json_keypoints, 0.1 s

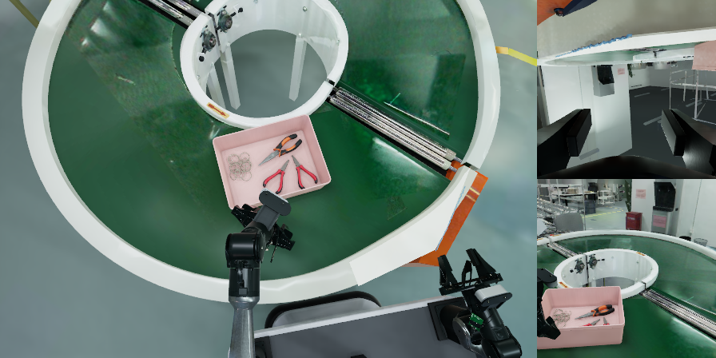R 191 -293 119, 99 4 -16, -3 100 6, 71. L 366 185 173, 33 -27 -91, 68 73 3, 70. Camera 246 211 996, 27 -5 -96, -18 -98 0
{"right": {"points": [72.7, -297.6, 138.6, 192.3, -338.3, 116.1, 189.6, -247.7, 121.6]}, "left": {"points": [326.6, 216.7, 281.9, 397.0, 217.6, 174.7, 335.3, 151.5, 171.9]}}

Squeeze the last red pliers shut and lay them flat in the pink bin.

{"right": {"points": [72.7, -297.7, 138.6, 192.3, -338.4, 116.2, 189.7, -247.8, 121.5]}, "left": {"points": [310.2, 219.9, 270.5, 383.0, 232.7, 165.6, 323.1, 165.5, 155.0]}}
